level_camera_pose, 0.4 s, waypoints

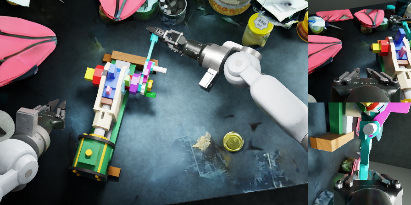R -8 1153 589, -83 23 51, -28 -96 -2, 27. L -250 1124 365, 15 71 69, 98 0 -21, 18. Camera 1278, 0 95 31, 100 0 0
R498788397417523551472404498027 L438781341515571569598500479018

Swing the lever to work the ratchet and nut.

R494762383418495558458436436025 L438781341515571569598500479017
